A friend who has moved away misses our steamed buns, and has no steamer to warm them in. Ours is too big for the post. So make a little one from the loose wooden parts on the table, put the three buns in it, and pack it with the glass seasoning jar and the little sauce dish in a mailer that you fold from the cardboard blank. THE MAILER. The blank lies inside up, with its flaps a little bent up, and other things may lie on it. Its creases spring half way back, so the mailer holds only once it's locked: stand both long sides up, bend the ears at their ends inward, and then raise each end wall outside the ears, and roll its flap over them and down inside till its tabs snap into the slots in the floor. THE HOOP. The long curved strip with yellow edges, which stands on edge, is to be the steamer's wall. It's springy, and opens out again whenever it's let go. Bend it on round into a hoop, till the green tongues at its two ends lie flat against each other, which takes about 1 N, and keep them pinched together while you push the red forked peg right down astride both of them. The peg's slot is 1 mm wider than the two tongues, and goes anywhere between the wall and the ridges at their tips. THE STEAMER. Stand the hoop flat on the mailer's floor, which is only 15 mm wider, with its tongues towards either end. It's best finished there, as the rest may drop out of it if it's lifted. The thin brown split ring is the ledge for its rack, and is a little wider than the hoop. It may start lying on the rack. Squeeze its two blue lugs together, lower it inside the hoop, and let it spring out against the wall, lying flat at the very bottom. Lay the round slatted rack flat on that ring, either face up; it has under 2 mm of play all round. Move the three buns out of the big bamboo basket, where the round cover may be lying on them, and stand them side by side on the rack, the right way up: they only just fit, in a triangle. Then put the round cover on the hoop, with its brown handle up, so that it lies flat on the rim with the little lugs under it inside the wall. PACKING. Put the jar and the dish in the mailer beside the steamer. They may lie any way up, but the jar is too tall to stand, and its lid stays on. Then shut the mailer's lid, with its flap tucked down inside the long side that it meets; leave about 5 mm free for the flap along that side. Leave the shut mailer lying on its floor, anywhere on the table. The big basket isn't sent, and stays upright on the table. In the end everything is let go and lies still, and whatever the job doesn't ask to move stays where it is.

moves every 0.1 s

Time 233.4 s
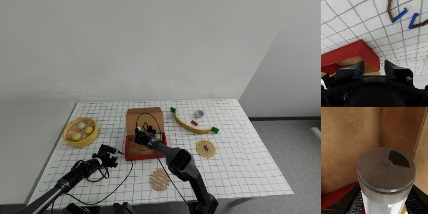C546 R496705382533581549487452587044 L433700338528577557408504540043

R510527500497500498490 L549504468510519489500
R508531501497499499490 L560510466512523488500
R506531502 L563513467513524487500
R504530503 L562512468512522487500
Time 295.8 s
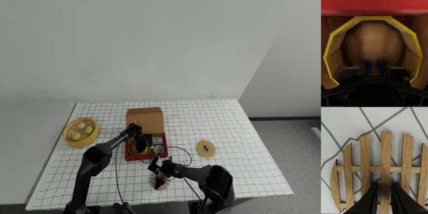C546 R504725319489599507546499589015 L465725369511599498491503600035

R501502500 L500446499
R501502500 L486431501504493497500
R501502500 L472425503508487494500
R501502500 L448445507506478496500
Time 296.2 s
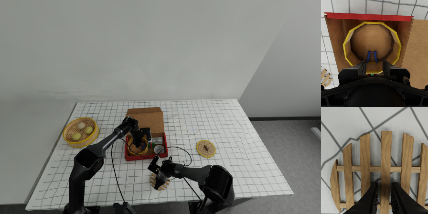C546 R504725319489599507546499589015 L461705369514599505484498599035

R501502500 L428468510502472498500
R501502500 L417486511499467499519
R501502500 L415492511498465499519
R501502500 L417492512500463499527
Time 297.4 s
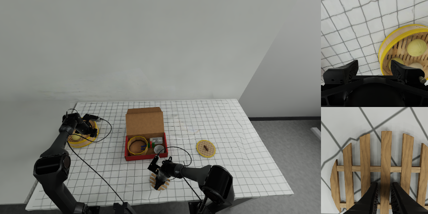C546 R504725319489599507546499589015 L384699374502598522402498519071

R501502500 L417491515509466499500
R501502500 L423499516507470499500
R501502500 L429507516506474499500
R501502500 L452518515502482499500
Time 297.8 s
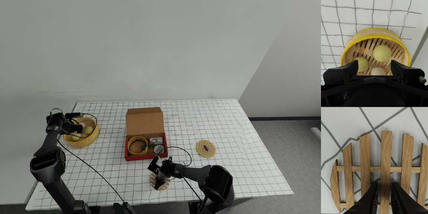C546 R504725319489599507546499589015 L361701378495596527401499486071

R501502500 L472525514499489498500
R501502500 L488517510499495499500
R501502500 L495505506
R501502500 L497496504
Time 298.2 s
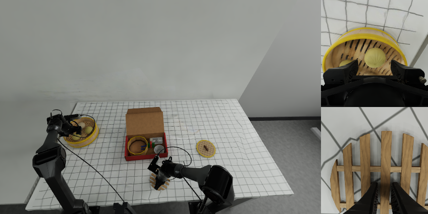C546 R504725319489599507546499589015 L357708380495597523402500480071

R501502500 L497492504503499501500
R501502500 L498492504503499501500
R501502500 L498492504
R501502500 L498493503
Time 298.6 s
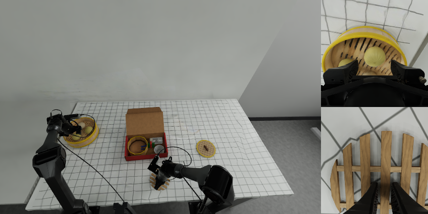C546 R504725319489599507546499589015 L357708381495597524402500480071

R500502500 L499494502
R501502500 L499495501
R501502500 L499497500
R501502500
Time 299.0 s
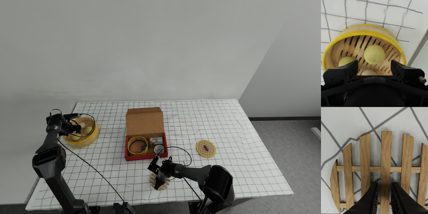C546 R504725319489599507546499589015 L356707381494596526402500480071

R501502500
R501502500
R501502500
R501503500499502499485
R500502500499502499485
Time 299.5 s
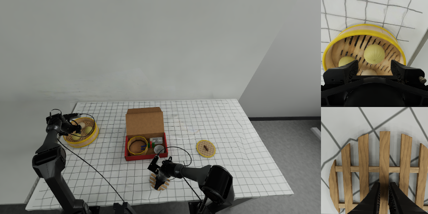C546 R504725320488599507546499589010 L356707381494596526402500480071

R501502499499501499491
R501503499499501499491
R495481507502502503491
R489459515505504506491
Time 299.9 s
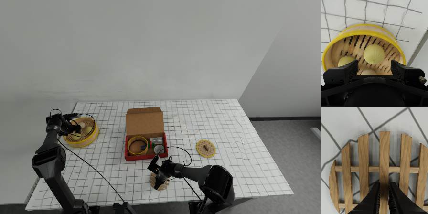C546 R503723320487599508547499588010 L356707381494596526402500479071

R477443533508507510491
R468437547510509513491
R463440558510510513491
R461444561509510511491
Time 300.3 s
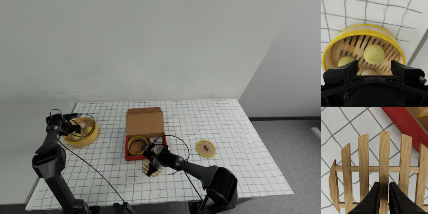C546 R490705335475595519554497584010 L356707381494596526402500479071

R459462564505510507491
R458477567503510504491
R459493567501510502491
R461503565501509502491
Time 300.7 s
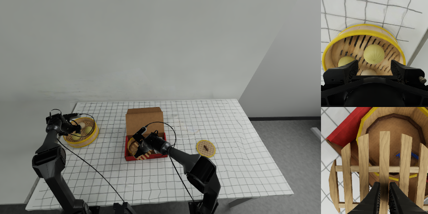C546 R473700356472593525562498578010 L356707381494596526402500479071

R470509553501507501491
R478511542500505501491
R490504525500504500491
R498497513
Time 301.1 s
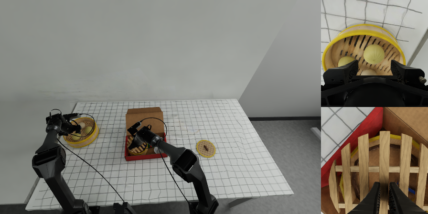C546 R465706367473593525565498576010 L356707381494596526402500479071

R502492506
R503491505
R503492505
R503492505
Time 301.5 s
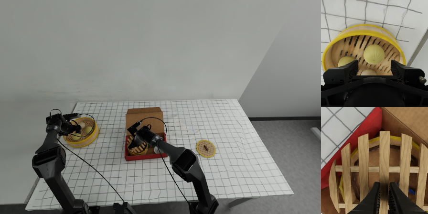C546 R465705367473593525566499575010 L356707381494596526402500479071

R502493504
R502495503
R501496501
R500497501
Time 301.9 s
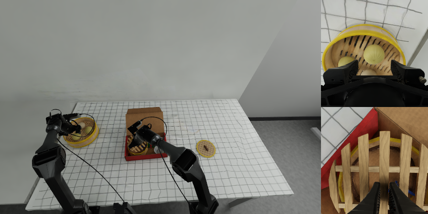C546 R466705368474593526567498574010 L356707381494596526402500479071

R500497500
R500497500
R500498500
hold
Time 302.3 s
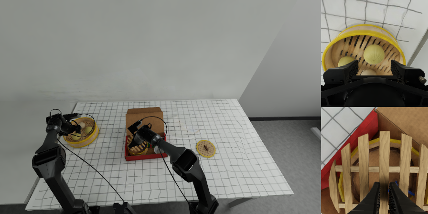C546 R466704368473593526567498574010 L356707381494596526402500479071

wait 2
R500507501
R501514502501499501491
R501520502
R500524501
R499524500499499500491 L500511502495499498500
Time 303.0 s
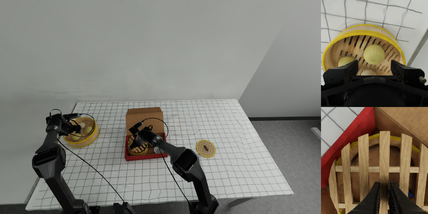C546 R466708369473592527567498574010 L356707381494596526402500479071

R500526498 L499521503490499495500
R500528498496500497491 L500528502488499495500
R500529498494500495491 L501530500488500495500
R499528499490500491491 L501528499492500497500
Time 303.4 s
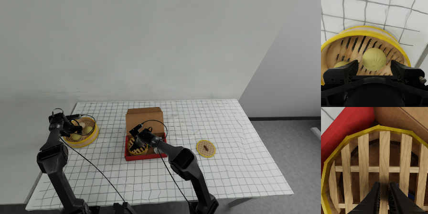C546 R467715369476594524567498574010 L356714382499599516402502479071

R499527498487500488491 L501526501495500498500
R499526498487500488491 L501518501
R500527497488500489491 L500511502
R501521497491500492491 L501503502
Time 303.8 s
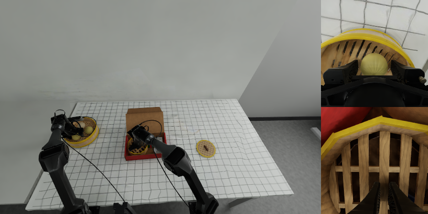C546 R466722369488598513566499575010 L356719382501599513402503479071

R501514496495500496491 L501498501
R501506497497500498491 L501498502500500501469
R501505497 L501499501500500501469
R501505497 L500499501500500500483
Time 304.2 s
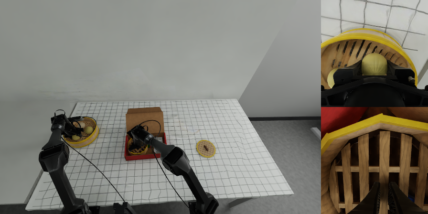C546 R467722369490599511566499575010 L356719382501599513402503479047

R501506497 L500499501500500500494
R500506498499500499514 L503477500503499502494
R500506498499500499507 L506455498506499503494
R500505498 L529450492505503503504
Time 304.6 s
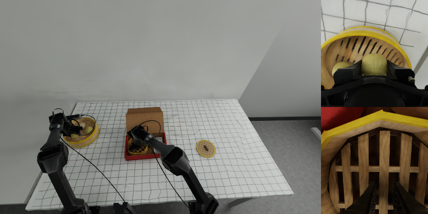C546 R467723368490599510566499575018 L357711382498598518402502478047

R500503498 L551455485502507501500
R500495498 L571475481497511499500
R500488498 L579490478494513498500
R503467499502499503500 L580497477494514499500
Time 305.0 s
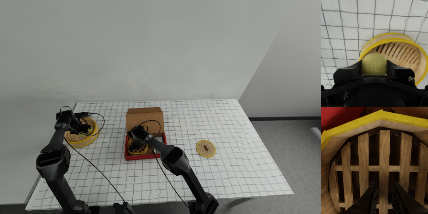C546 R467722368491599510566499575017 L378701377501599517400503491047

R507448499505498506500 L579498477494514499500
R524438499507498508500 L578496478496515500500
R540438498506498508500 L578495478497516500500
R560459498503500505512 L578495478498517501500
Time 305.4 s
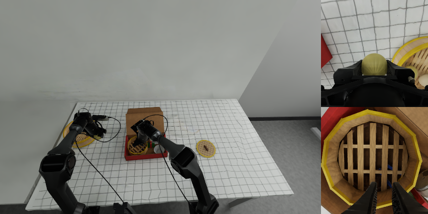C546 R476704368484598515566499576019 L405700371505599513401504510047

R571478498501502503512 L578496478499517501500
R577493497500503501506 L577496478499518501500
R579499497500504501500 L577496478500518500500
R578499498502505502500 L577495478501519500500
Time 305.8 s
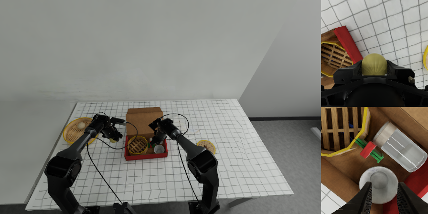C546 R503700367485598514569501572028 L430698365507599512405504531047

R578498498503506503500 L577495477502519500500
R578498498505507503500 L572501480501517500500
R578498498506508502500 L567506483500516500500
R578498498507510501500 L544521490496510503500
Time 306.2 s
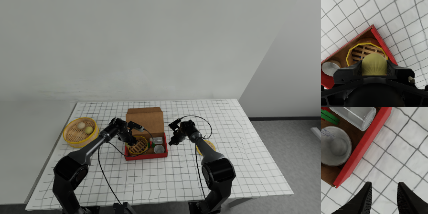C546 R531700367484597518576501565028 L453699359510599510414504550047

R579498499508511501500 L524531495494505505500
R579498499509512500500 L508525499495501504500
R580498498510513499500 L502513501497499503500
R580500498509514498500 L501503502
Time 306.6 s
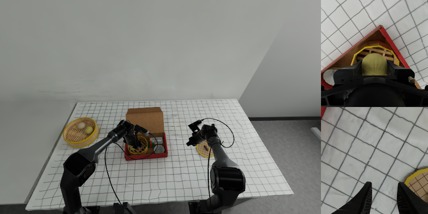C546 R558700366488595528585496552028 L457705358508600505415504552047

R580502498508514497500
R568518498502511498500
R557533498497508500500
R536542500494504502500 L500502499
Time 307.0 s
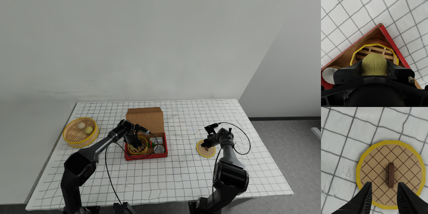C546 R580707365492595529591495540028 L457705358507600506414503551047

R521541503494501503500
R509524505497499502500
R504510506
R502501505
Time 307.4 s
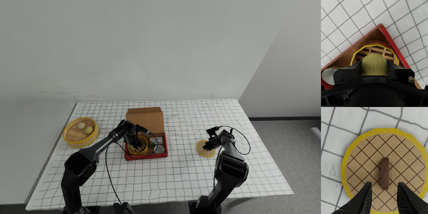C546 R583715365490597524591500541028 L457705358507600505414503551047

R502499504
R501500503
R501500503
R501500502
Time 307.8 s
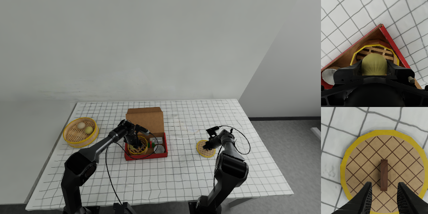C546 R584715366490596524591499541028 L457705358507600505414503551047

hold
hold
hold
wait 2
L499510501498500502500
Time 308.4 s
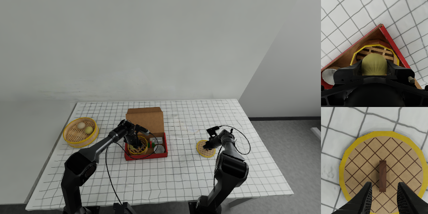C546 R584715366490596525591499541028 L457706358507600505414503551047

L499519501495500503500
L499526500493500505500
L498527499493500505500
L498525499494500504500
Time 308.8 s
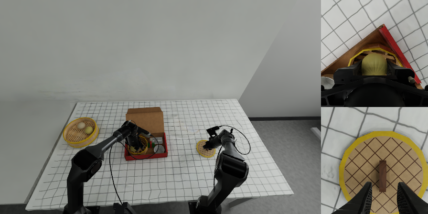C546 R584715366490596525591499541028 L457713358502600498414503551047

L498523498496500502500
L498521499
L498520499
L499514500
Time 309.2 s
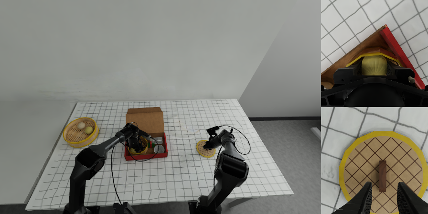C546 R584715366490596525591499541028 L457719357500600495414503551047

L499509500
L498503500
L498501500
L498501500500500500514
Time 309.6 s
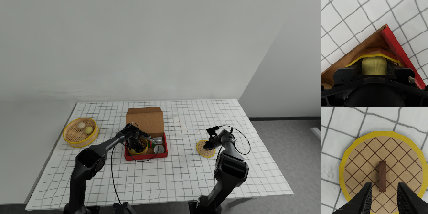C546 R584715366490596525591499541028 L457720357500600495414503551049

L498501500500500500512
L498501500500500500506
hold
hold
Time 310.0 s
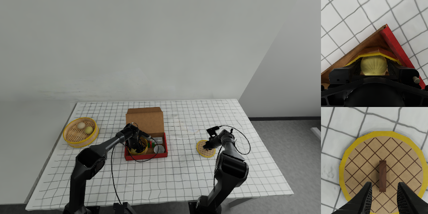C546 R584715366490596525591499541028 L457720357500600495414503551058

hold
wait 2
L500494499
L500487499
L499466501504500497500
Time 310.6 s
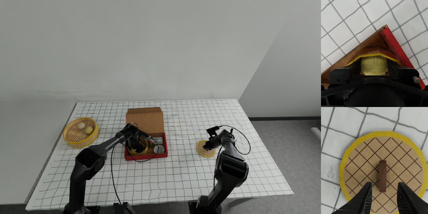C546 R584715366490596525591499541028 L456719357500600495414503551058

L499447503509500494500
L495435506512501491500
L489434507513503490500
L467446514511501492514
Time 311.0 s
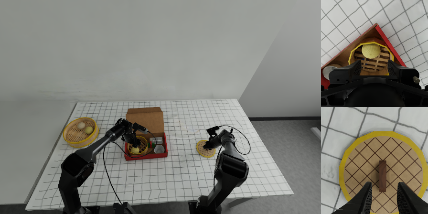C546 R584715366490596525591499541028 L454700360509599510415503553061

L449457520510498493514
L433475525506496495507
L427488527504496497500
L426496530504498497500
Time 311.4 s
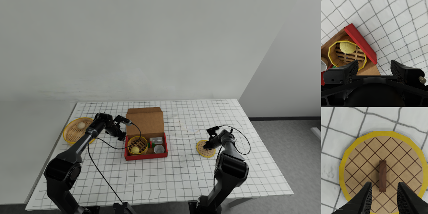C546 R584715366490596525591499541028 L432692367513598517413503549071

L427498531506499497500
L427497532508500498500
L427497534509501499500
L427497536510502500500
